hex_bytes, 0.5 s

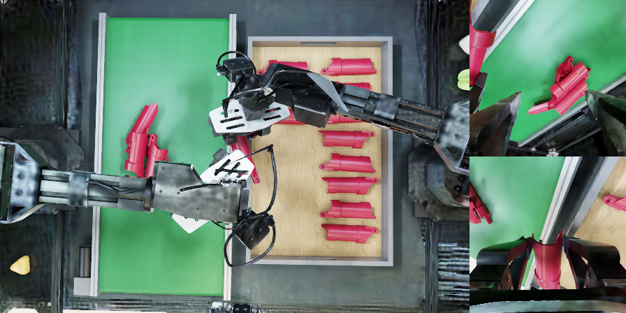R -16 775 62, -27 91 -30, 90 35 24, 37. L -80 699 -23, -27 96 7, -69 -14 -71, 64. Camera 885, -3 100 3, 100 3 0

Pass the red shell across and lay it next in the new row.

7AF8DD8246F37E258CFDF73188F82C861890392037
